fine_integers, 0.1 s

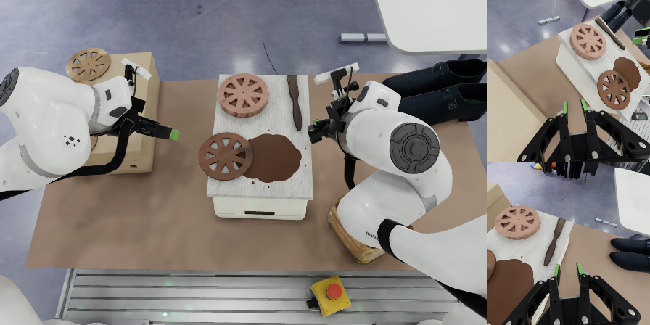R 455 -158 192, 65 16 -74, 35 -93 11, 42. L 445 209 172, 26 -53 -81, -53 -78 34, 35. Camera -11 0 869, 47 4 -88, 0 -100 -4
45539,-15790,19166,-28503,-5831,-11184,4152,44540,20852,17187,25233,-6396,5543,3524

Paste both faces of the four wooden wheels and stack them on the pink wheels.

45028,-13761,19861,-28503,-4093,-12174,4186,43390,20065,18046,23780,-5778,4676,3571
